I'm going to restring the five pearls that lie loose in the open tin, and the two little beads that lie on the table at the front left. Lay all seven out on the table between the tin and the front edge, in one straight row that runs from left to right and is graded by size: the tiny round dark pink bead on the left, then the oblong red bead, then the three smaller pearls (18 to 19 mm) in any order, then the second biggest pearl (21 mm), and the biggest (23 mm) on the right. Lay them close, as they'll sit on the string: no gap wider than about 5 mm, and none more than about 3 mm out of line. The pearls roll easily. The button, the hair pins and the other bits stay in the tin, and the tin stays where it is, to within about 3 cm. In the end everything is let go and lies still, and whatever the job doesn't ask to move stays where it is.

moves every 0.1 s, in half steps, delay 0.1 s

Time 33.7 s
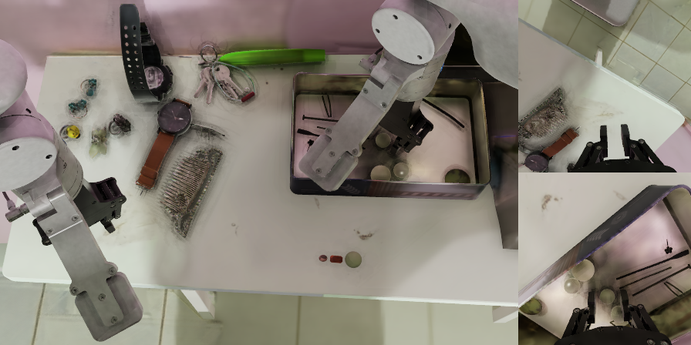C568 R527673331500600500422500563030e577576275 L446661299500600499415500448017e387570253

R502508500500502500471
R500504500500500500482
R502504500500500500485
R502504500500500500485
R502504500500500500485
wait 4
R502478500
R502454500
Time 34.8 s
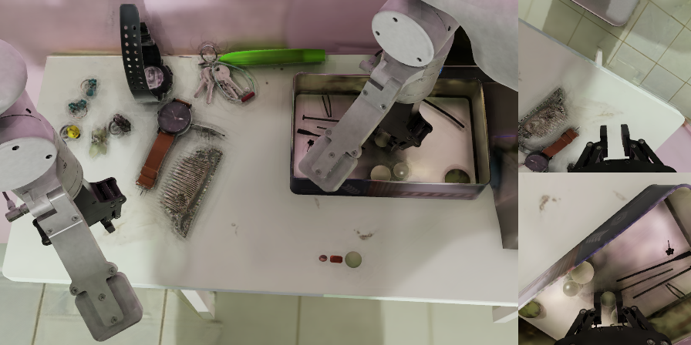C568 R527674331500600500423500563016e577575275 L446661299500600499415500448017e387570253

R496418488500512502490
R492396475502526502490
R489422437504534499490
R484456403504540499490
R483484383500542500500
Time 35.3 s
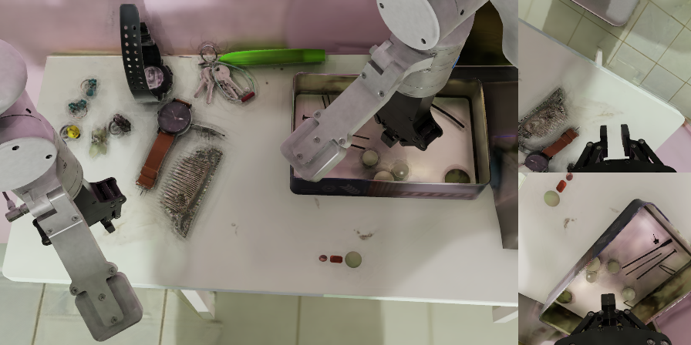C568 R526658321500600499437501578000e581567268 L446661299500600499415500448017e387570253

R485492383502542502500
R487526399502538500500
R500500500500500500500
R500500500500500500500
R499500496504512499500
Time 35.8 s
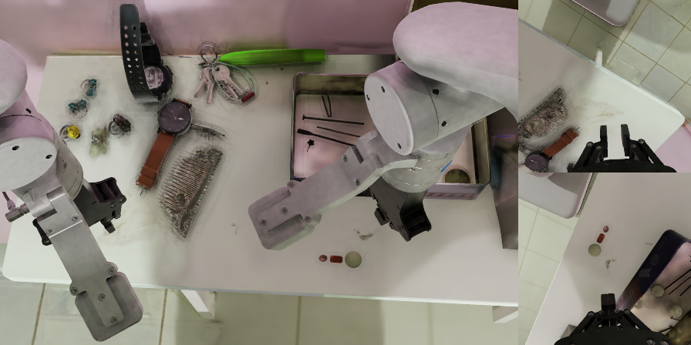C568 R523659303500600500458500591000e586564261 L446661299500600499415500448017e387570253

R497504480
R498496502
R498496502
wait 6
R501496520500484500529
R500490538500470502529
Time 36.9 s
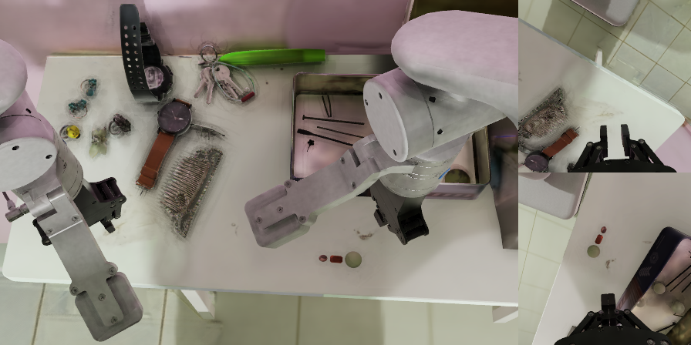C568 R523659302500600500458500591003e586564261 L446661299500600499415500448017e387570253

R499496551500458500523
R501502550500450500506
R501504548500448500500
R501504546498450500500
R499508547498450498500
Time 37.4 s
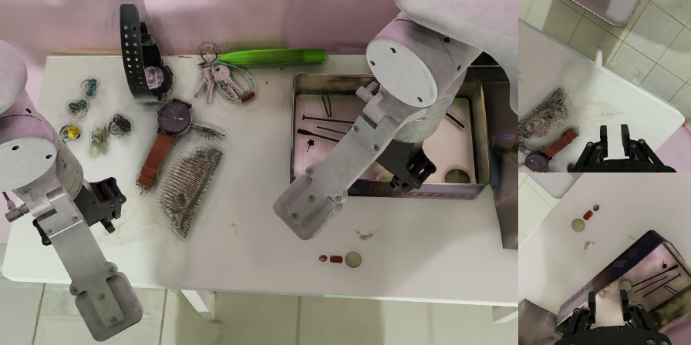C568 R523657314499600501425499566029e583565265 L446661299500600499415500448017e387570253

R499510547500448500500
R498522541498448500500e473512524
R497534537498450500500e472516526
R501542522500462498500
R501544508498472500500
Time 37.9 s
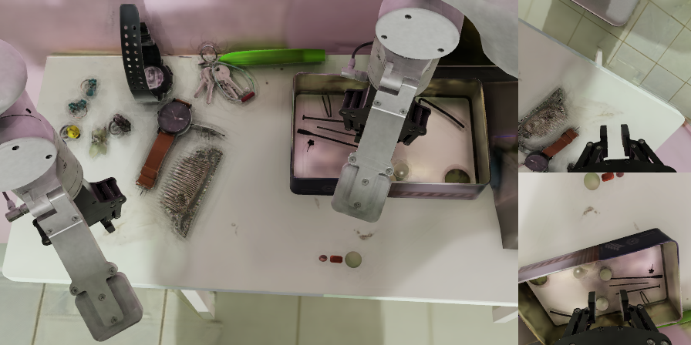C568 R522661325499600501403499526029e577569271 L446661299500600499415500448017e387570253

R502528500498484500500
R502512498
R502504498
R499504496
R499504496
R502504498
hold
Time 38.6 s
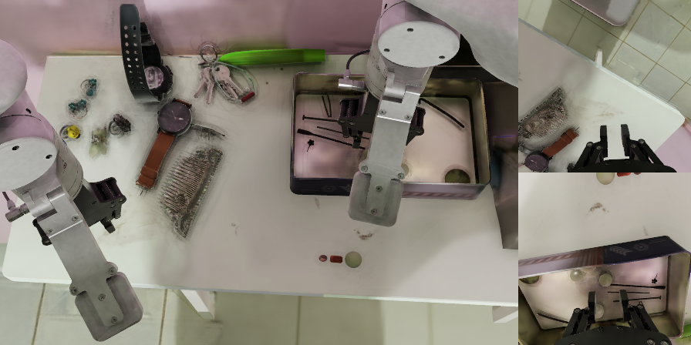C568 R523665326499600501401499516029e577572273 L446661299500600499415500448017e387570253

hold
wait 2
R500508498
R500516498
R500524498
R500528498
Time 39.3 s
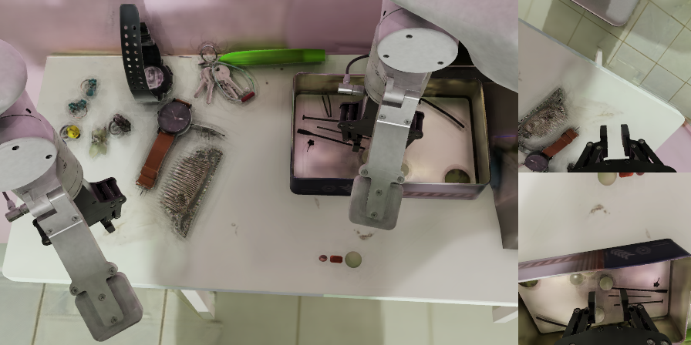C568 R523667326499600501401499516029e577572273 L446661299500600499415500448017e387570253

R500528498
R500526498
R500520500
R500516500
R498510500500502500471
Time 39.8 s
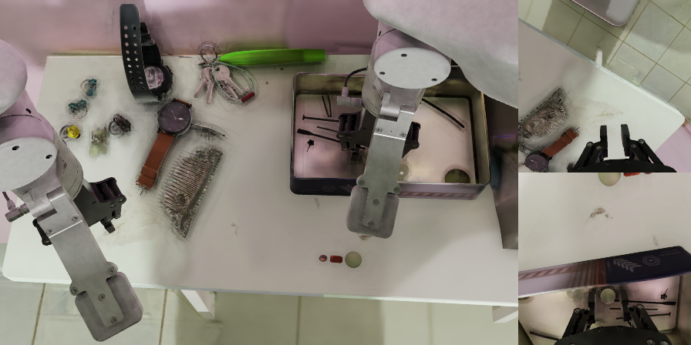C568 R523673325499600500401499516029e577575275 L446661299500600499415500448017e387570253

R498506500500502500471
R500502500500500500483
R500500500500500500485
R500500502500500500485
R500500500500500500485
R500476500
R500452500
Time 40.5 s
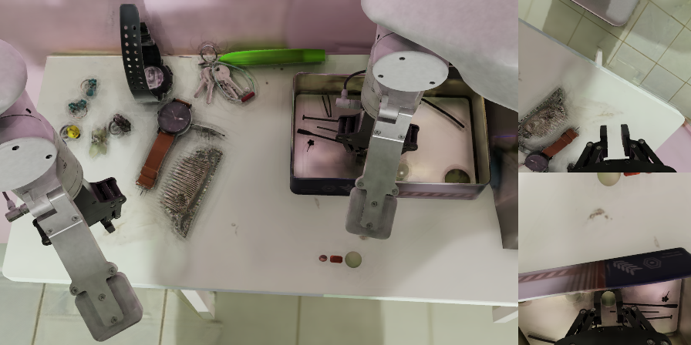C568 R523674325499600500401499516016e577574274 L446661299500600499415500448017e387570253

R497420494500522500490
R498402484502546500490
R498422462504554499490
R499450441504554499490
R499478427502554500490
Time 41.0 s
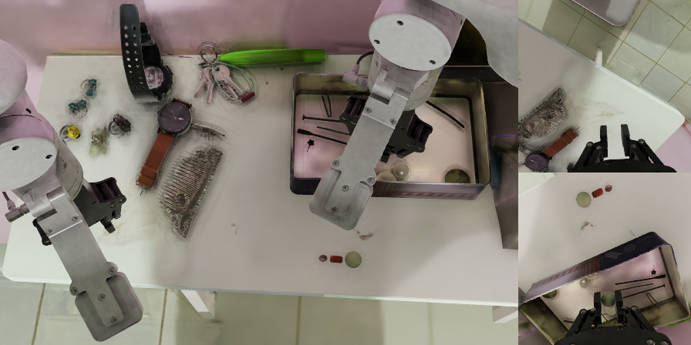C568 R522658319499600499412500547016e579566268 L446661299500600499415500448017e387570253

R501488427502554500490
R501500427502554500490
R502506429502556500490
R502532435500556500490
R501552441500554500490
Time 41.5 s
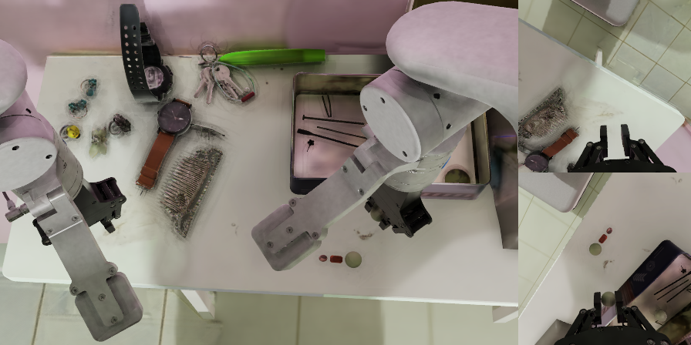C568 R522658301499600501447499585016e585562260 L446661299500600499415500448017e387570253

R502562459498542500490e522548525
R501564478498532500490e519560534
R496552488498518500490
R496538488
R497516496
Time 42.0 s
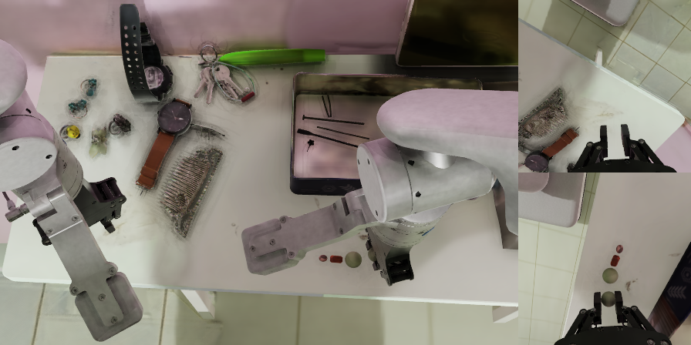C568 R522672294500600501474499597016e588570265 L446661299500600499415500448017e387570253

R499506496
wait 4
R498502500
R498506500
R496506499
R496504499
